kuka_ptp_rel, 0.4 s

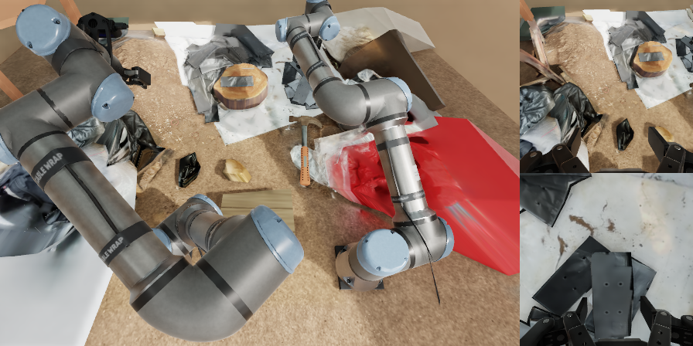R joints -74 -157 -26 -87 90 -21, 886 -193 47, 0 0 -100, 59 -81 0, 72. L joints -45 -54 -110 -85 69 42, 380 360 416, 48 -3 -88, -2 -100 2, 88. Camera -194 39 1002, 48 -2 -88, -1 -100 2

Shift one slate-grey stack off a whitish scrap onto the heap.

R: PTP_REL {A1 0.03, A2 0.06, A3 -0.02, A4 -0.04, A5 0.00, A6 0.06}
R: GRIP(71.6)
